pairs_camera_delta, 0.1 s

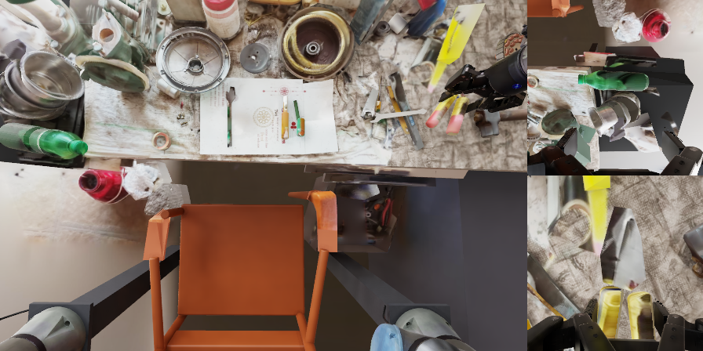R 484 -183 564, -1 10 100, 88 48 -4, 61. L -600 18 213, -1 -38 92, -100 -2 -2, 87. Camera 625, 0 -8 -100

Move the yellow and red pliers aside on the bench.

R: position x=+40 y=+3 z=+31 rotation rx=-0.7 ry=-0.5 rz=+0.0 grip=-40
